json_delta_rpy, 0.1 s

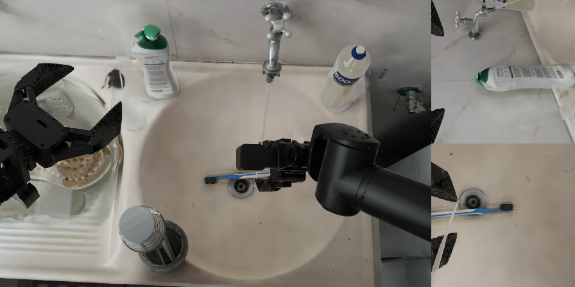R 410 -96 -65, 8 33 -94, 100 3 9, 47. L 474 174 302, 77 -52 -36, 56 83 0, 94. Camera 208 -8 997, 23 1 -97, 4 -100 0

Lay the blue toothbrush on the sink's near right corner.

{"right": {"position": {"x": -0.5, "y": 0.6, "z": -3.8}, "rotation": {"roll": -0.3, "pitch": -0.1, "yaw": 0.9}, "grip": 0.45}}
